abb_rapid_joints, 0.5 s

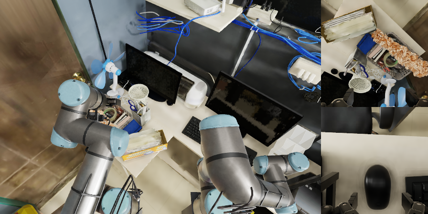R joints 2 -100 142 -136 -86 -50, 166 -545 63, 8 -6 -100, 61 80 0, 76. L joints 73 -127 112 -103 -83 -15, 369 283 424, 49 -1 -87, 0 100 -1, 88. Camera -97 48 1086, 57 -1 -82, 1 -100 2
T_ROB_R: MoveAbsJ [2.3,-99.9,142.5,-136.1,-85.7,-50.2], vmax, fine, tool0;
T_ROB_R: g_MoveTo 76.4;
T_ROB_L: MoveAbsJ [73.1,-127.3,112.2,-103.4,-82.7,-14.9], vmax, fine, tool0;
T_ROB_L: g_MoveTo 87.6;

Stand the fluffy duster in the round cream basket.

T_ROB_R: MoveAbsJ [2.6,-100.6,142.0,-135.1,-85.7,-48.4], vmax, fine, tool0;
T_ROB_R: g_MoveTo 76.9;
